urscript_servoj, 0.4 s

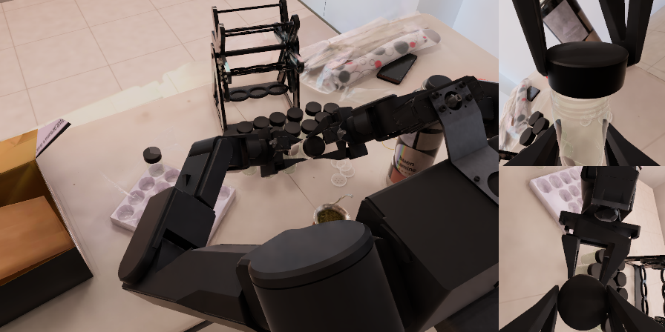R joints -42 44 61 -124 -25 19 52, 361 -64 244, 51 57 -65, 82 -9 56, 43. L joints 43 -19 -53 77 -15 -55 35, 405 -62 189, -20 -95 -24, -78 30 -55, 37. Camera -118 344 897, 58 -30 -76, -47 -88 0
servoj([-0.7256, 0.7693, 1.0606, -2.1644, -0.4442, 0.3378, 0.9098]) # right
rq_move(145) # right
servoj([0.7541, -0.3288, -0.9219, 1.3509, -0.2566, -0.9534, 0.6062]) # left
rq_move(161) # left

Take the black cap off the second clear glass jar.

servoj([-0.7258, 0.7773, 1.0557, -2.1845, -0.4399, 0.3355, 0.9155]) # right
rq_move(255) # right
servoj([0.7498, -0.3328, -0.9194, 1.3483, -0.2542, -0.9511, 0.6040]) # left
rq_move(255) # left
